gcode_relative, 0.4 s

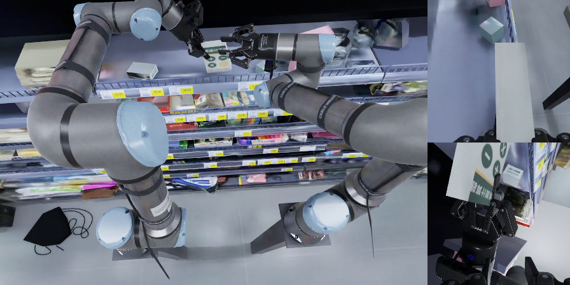R 497 -41 225, 31 93 -18, -91 23 -35, 41. L 578 12 123, -3 -57 -82, -100 6 -1, 23. Camera -127 23 764, 46 -2 -89, -6 -100 -1

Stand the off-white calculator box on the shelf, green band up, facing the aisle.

T1 G91 G1 X-0.5 Y0.4 Z0.4
T2 G91 G1 X-0.2 Y-0.5 Z0.0 A-0.2 B-0.1 C0.0 S0.5
